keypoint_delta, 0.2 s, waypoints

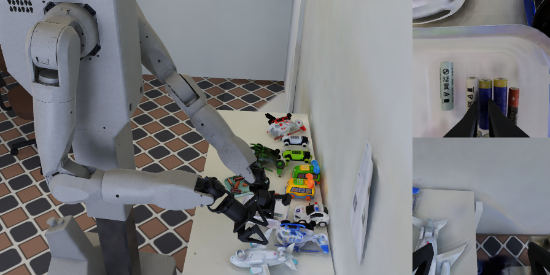R 175 1022 988, 78 59 -19, -14 -13 -98, 90. L 252 1276 1316, 35 94 -5, -31 7 -95, 10. Base. Camera 1303, 0 56 83, 100 0 0

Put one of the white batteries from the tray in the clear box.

R500500500499500496500501505 L500500505497500496500500504 B500500500
